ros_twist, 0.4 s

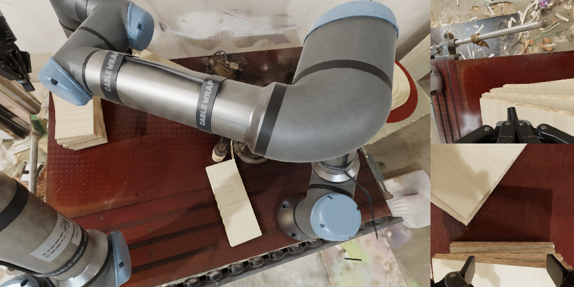R 530 179 192, 3 14 -99, -100 -6 -4, 88. L 536 379 201, -53 -2 -84, 84 -11 -53, 0. Camera 88 0 747, 31 -18 -93, -23 -97 11

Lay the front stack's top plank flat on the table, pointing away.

right_twist: {linear: {x: 0.005, y: 0.024, z: -0.013}, angular: {x: 0.03, y: 0.03, z: -0.06}}
right_gripper: {position: 0.088}
left_twist: {linear: {x: 0.006, y: -0.002, z: -0.008}, angular: {x: 0.01, y: 0.03, z: 0.07}}
left_gripper: {position: 0.000}
